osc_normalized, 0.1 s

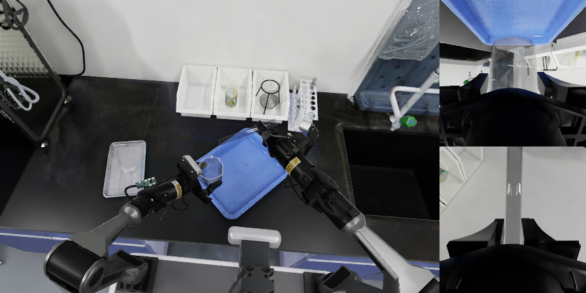R 333 -51 390, 83 55 -14, -21 53 82, 19. L 288 90 182, 60 -69 -41, 75 66 -1, 69. Camera -100 42 975, 53 3 -85, 8 -100 2

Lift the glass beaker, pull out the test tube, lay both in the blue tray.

[0.026, -0.024, -0.057, 0.049, 0.082, -0.052, 0.70, 0.000, 0.000, 0.000, 0.000, 0.000, 0.000, -0.50]
